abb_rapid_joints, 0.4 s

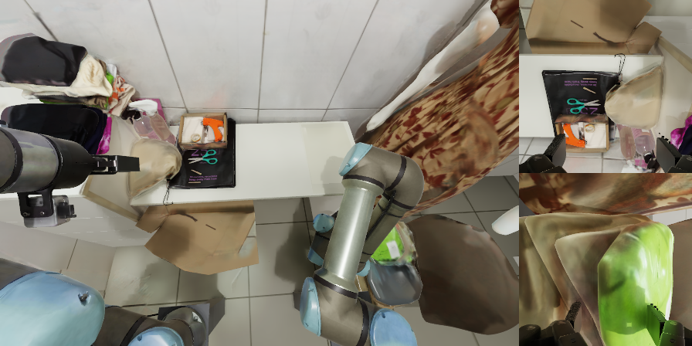R joints 65 -14 138 -234 -141 156, 278 -483 -175, -14 -80 -59, -11 -58 81, 64. L joints 72 -126 113 -103 -82 -15, 374 329 411, 46 0 -89, 0 100 0, 87. Camera 144 48 798, 46 -6 -89, -6 -100 3
T_ROB_R: MoveAbsJ [64.7,-13.6,137.6,-234.3,-141.4,155.9], vmax, fine, tool0;
T_ROB_R: g_MoveTo 63.7;
T_ROB_L: MoveAbsJ [72.3,-126.3,112.8,-103.4,-82.3,-15.2], vmax, fine, tool0;
T_ROB_L: g_MoveTo 86.9;

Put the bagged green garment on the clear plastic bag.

T_ROB_R: MoveAbsJ [71.8,-8.8,132.8,-232.0,-154.0,161.0], vmax, fine, tool0;
T_ROB_R: g_MoveTo 52.0;
T_ROB_L: g_MoveTo 87.6;
